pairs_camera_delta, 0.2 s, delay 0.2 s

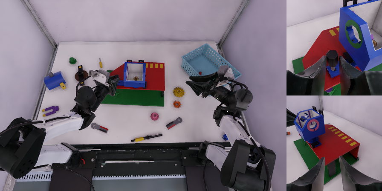R 209 -67 697, -79 -59 16, 60 -70 39, 25. L -135 -84 777, 47 -78 41, 88 42 -21, 19. Camera 837, 1 -47 -88

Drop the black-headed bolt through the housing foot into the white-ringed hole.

R: grip=-1 | L: position x=+3 y=+0 z=+5 rotation rx=+2.8 ry=+0.9 rz=-0.1 grip=-19
